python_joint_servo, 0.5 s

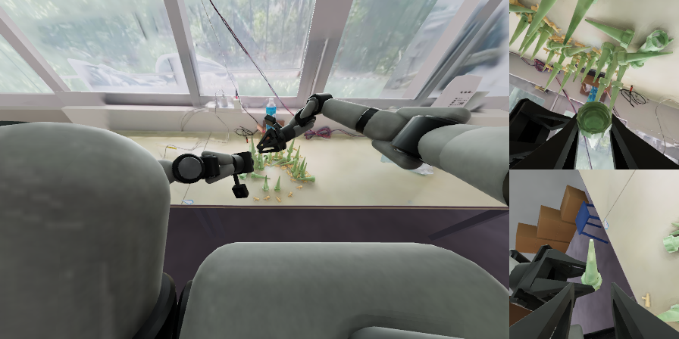R joints -62 22 -50 -66 69 68 -61, 504 34 198, -30 87 -40, 44 -25 -86, 34. L joints -46 78 -68 -141 -85 -1 -30, 456 79 169, 70 -39 -60, 19 91 -38, 28. Torso joints 549. Base. Camera 66 57 531, 70 0 -71, 0 -100 0
right.servo_j([-1.088, 0.392, -0.879, -1.155, 1.211, 1.192, -1.059])
right.gripper.move(0.034)
left.servo_j([-0.796, 1.365, -1.188, -2.467, -1.484, -0.016, -0.526])
left.gripper.move(0.028)
torso.move(0.549)
base.move(0.000, 0.000, 0.000)

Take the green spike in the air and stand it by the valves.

right.servo_j([-1.072, 0.373, -0.879, -1.170, 1.271, 1.192, -0.975])
left.servo_j([-0.798, 1.365, -1.192, -2.466, -1.482, -0.014, -0.525])
left.gripper.move(0.023)
